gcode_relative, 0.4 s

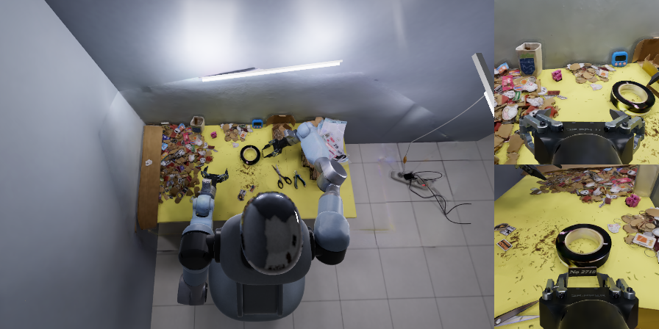R 538 -65 26, -14 73 -67, 99 15 -4, 52. L 429 205 111, 82 -14 -55, -17 -99 1, 103. Camera -22 53 1408, 33 -1 -94, -2 -100 0

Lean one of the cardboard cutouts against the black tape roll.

T1 G91 G1 X0.4 Y0.0 Z0.5 A0.0 B0.0 C0.0 S41.2
